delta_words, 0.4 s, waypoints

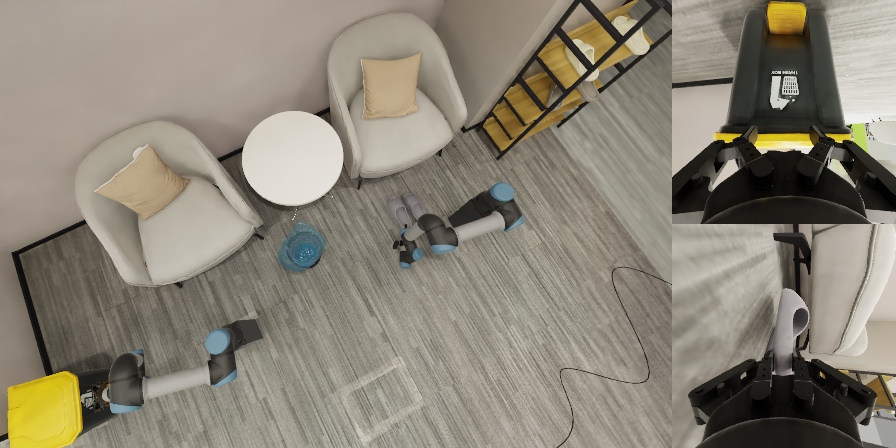R 489 2363 582, 10 23 97, 5 -97 22, 23. L -1336 2052 -455, -87 41 -26, 28 0 -96, 81. Camera 1869, 0 97 25, 100 0 0

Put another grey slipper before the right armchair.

R left 1 down 5 near 4 ccw 1 tipleft 1 close 22 L right 0 close 1
